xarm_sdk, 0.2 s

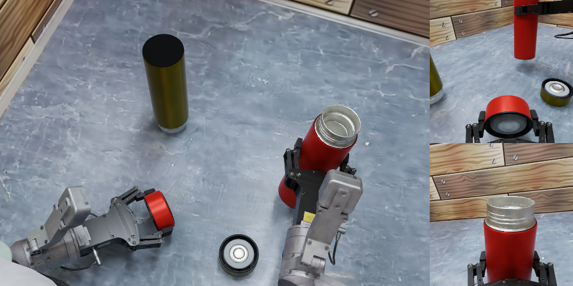R 472 -171 166, 99 4 -13, 3 -99 -12, 66. L 347 61 60, 66 -71 -25, -73 -68 0, 66. Camera 85 -114 865, 46 13 -88, 28 -96 1
right.set_servo_cartesian([471.5, -171.3, 165.7, -136.8, -80.1, -41.2])
right.set_gripper_position(796)
left.set_servo_cartesian([347.1, 60.9, 59.9, -179.7, -75.6, -47.3])
left.set_gripper_position(797)

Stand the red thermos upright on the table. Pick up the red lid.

right.set_servo_cartesian([465.6, -177.5, 151.6, -136.0, -86.3, -39.5])
right.set_gripper_position(301)
left.set_servo_cartesian([347.1, 60.8, 60.0, -179.5, -75.6, -47.4])
left.set_gripper_position(295)
